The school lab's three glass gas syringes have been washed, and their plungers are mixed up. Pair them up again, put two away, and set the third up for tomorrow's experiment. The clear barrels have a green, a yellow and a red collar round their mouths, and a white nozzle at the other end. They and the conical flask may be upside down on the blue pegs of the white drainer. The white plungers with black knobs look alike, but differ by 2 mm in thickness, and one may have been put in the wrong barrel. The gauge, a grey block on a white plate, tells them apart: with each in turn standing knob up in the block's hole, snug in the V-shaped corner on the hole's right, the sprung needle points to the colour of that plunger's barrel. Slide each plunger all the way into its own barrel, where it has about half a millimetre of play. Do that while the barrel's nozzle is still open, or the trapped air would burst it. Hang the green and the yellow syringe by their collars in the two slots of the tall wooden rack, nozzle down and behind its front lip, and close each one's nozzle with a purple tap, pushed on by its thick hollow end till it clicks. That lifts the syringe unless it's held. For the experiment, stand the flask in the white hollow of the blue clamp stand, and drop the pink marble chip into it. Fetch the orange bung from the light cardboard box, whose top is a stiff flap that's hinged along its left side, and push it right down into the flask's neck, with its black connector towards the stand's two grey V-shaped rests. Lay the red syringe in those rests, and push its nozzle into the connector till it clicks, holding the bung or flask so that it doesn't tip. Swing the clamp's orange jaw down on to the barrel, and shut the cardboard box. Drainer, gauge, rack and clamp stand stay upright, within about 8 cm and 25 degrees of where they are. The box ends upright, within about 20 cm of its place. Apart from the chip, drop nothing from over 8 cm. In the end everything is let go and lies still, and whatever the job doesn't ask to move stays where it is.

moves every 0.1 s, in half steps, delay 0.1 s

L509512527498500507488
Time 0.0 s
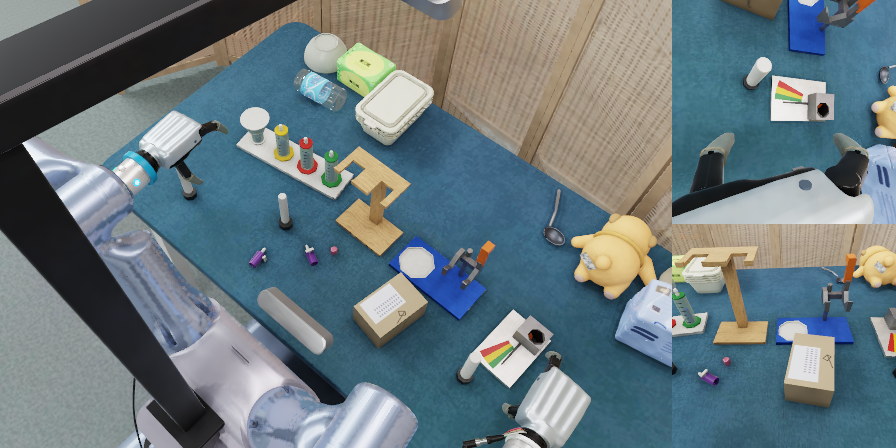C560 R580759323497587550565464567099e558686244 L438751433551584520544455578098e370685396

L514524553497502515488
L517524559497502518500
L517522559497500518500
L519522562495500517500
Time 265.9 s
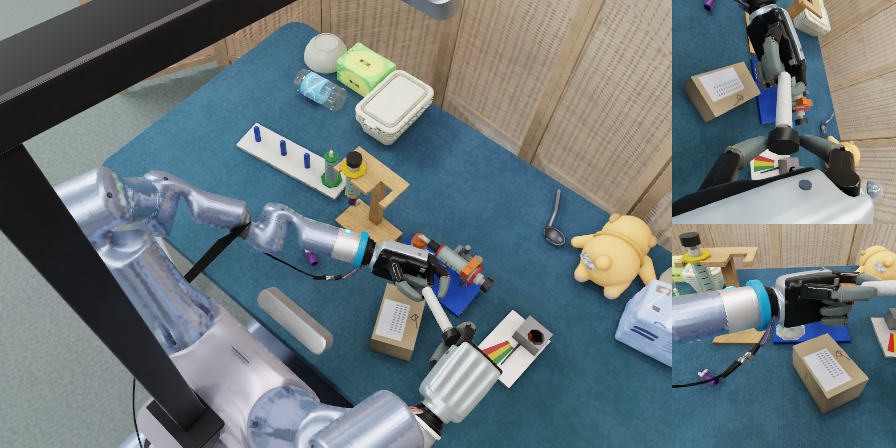C560 R547742336511560580561433542029e528718236 L540749357531469410594525523032e424728394

hold
L491510528
L482518554
L486514547
R504496486495498497490 L477510539508496501500
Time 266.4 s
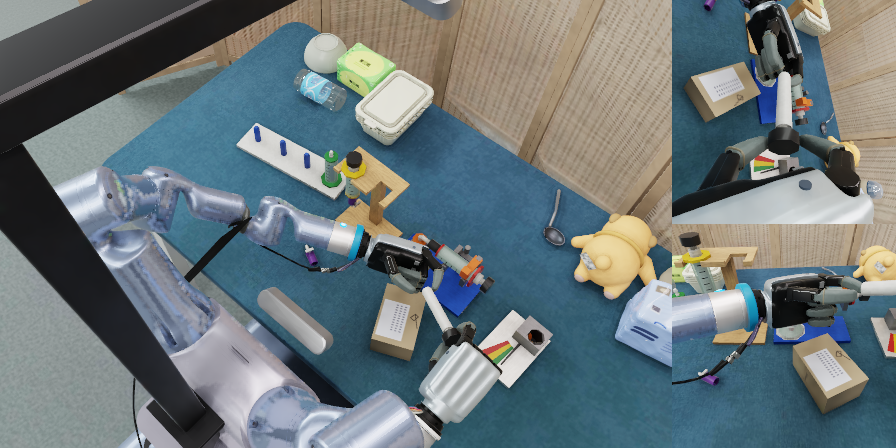C560 R547742336511560580561433542029e528717236 L538752363531469410594525523032e423727395

R510492471492496493490 L464514545516494500500
R509494470492498493490 L465522546514494501500
R509498480488496492490 L460520540514494501500
R510502487483492488490 L450516540516496500500
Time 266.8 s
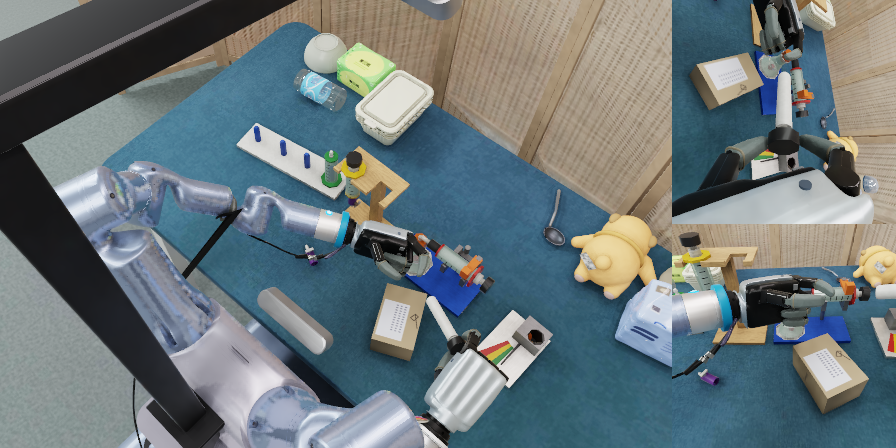C560 R549741332512563577557433547029e530713233 L531755371534477409593523529032e417726397

R511504488482492487490 L444520548517494502500
R508502491488496492490 L463514530511496501500
R513504497487494493490 L464512529511496501500
R518508501483492488490 L452514536514494501500
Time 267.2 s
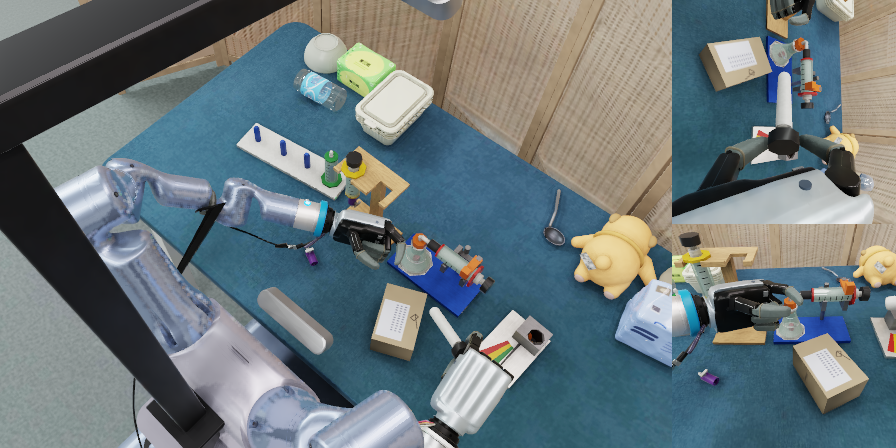C560 R551742330513570570550434556029e534707231 L522758378537487408592520534032e408724398

R523508502482492487490 L442520549515492503500
R514506501488496492490 L462510533511496501500
R519506505488496492490 L465508533511496501500
R526508510484494490490 L455510539514496501500
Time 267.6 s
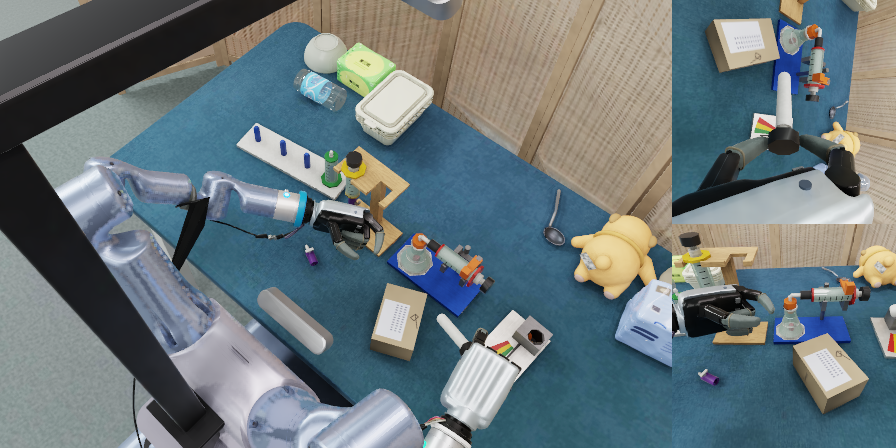C560 R554743330516576563543437565029e539702231 L513761385540496408590518539032e401722397

R533508512480494488490 L445516552515492503500
R522506508487496493490 L465510536511496501500
R523506512488494492490 L468508536513496503500
R532510518483494488490 L461508547515494503500
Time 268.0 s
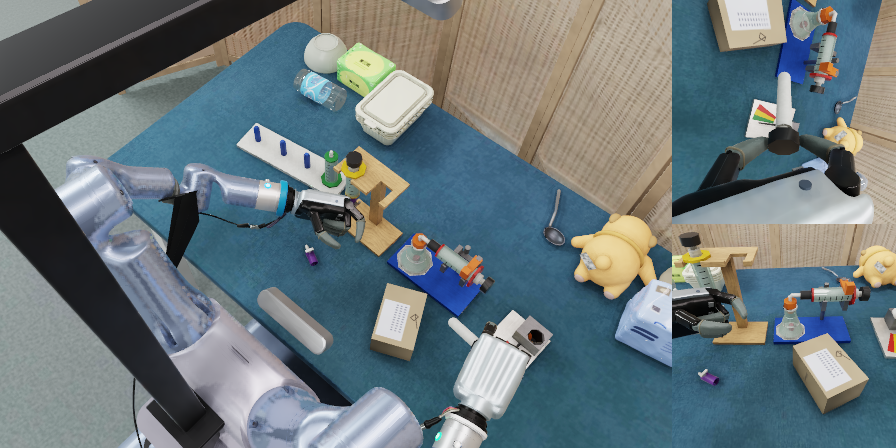C560 R559744332519581556537441572029e543698232 L505764392543504410589516543032e395720396

R540508521480494488490 L453512559518492503500
R526504513488494494490 L467508539513496503500
R528504516488494492490 L473504543511496504500
R539510523483494488490 L471504557517496505500
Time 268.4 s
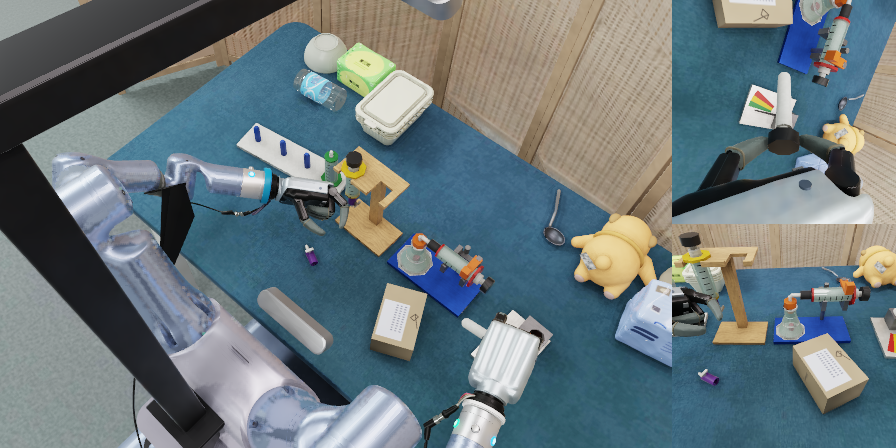C560 R566746336523585547529448580029e550692236 L497766401546515412587513548032e390717396

R547508526480494488490 L465508572521492506500
R531506516487496493490 L477504544514496504500
R531504516488496492490 L482500545511496504500
R540508521483494488490 L485500561517496505500
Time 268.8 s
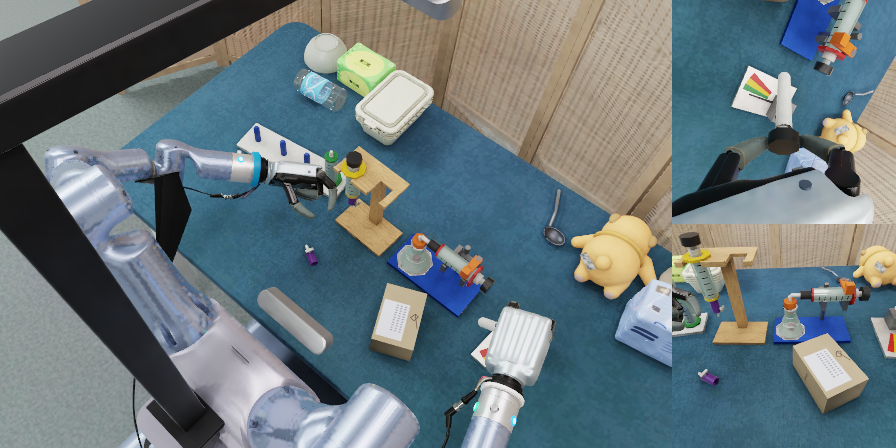C560 R572747340527588539523454586029e554688240 L493767411548525416585511552032e389715397

R548506528480494488490 L482500576521494506500
R532504518487496493490 L489498547511498504500
R529504517487496493490 L492496548511498504500
R539508520481496489490 L495494561515498506500
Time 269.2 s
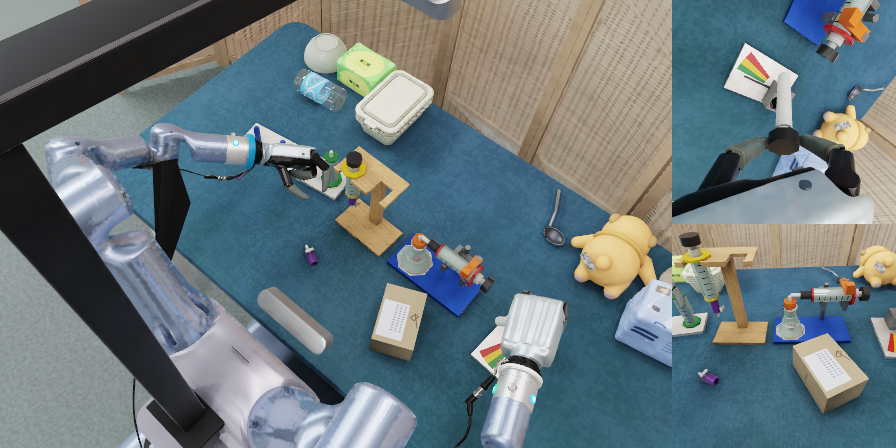C560 R581749345532590529517464592029e560683246 L489768423549536421583508555032e390712401

R546504525480494488490 L493494577519496508500
R528504516489496493490 L496494549512498506500
R526504513488496492490 L501494548511498504500
R531510516482496491490 L502496563515496506500
